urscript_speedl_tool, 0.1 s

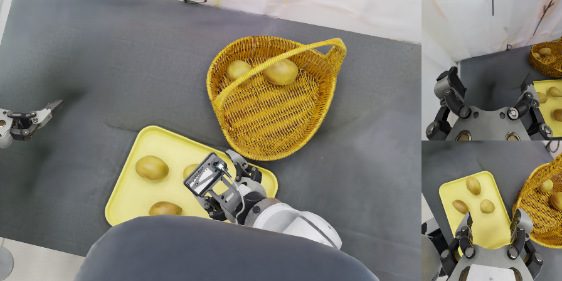R 6 918 90, -52 68 52, 68 -3 73, 89. L -299 804 233, 44 28 85, 89 0 -46, 121. Camera 1034, 0 99 17, 100 0 0

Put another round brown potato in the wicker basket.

speedl(in_tool([-0.027, -0.018, 0.024, 0.02, -0.03, -0.06]), a=5) # right
rq_move(67) # right
speedl(in_tool([0.000, 0.000, 0.000, 0.00, 0.00, 0.00]), a=5) # left
rq_move(0) # left
